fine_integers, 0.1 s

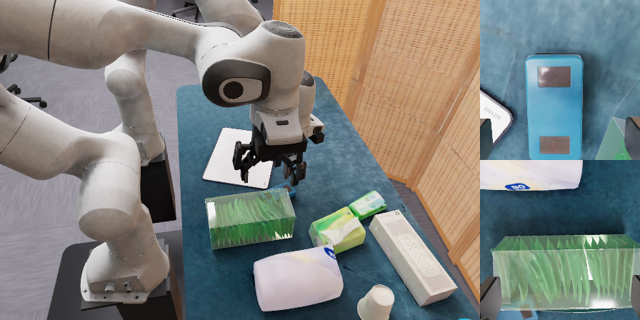R 320 -248 293, -3 -1 -100, -100 0 3, 85. L 437 -64 101, -1 0 -100, 29 -96 0, 85. Camera 163 -773 839, 14 73 -67, 98 -18 1
32043,-24821,29310,22046,-21984,-212,8496,43678,-6442,10093,-31064,-4598,216,8494

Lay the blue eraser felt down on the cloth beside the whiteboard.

32038,-24822,29305,22044,-21983,-214,8495,43472,-6321,10545,-31037,-4532,126,8500
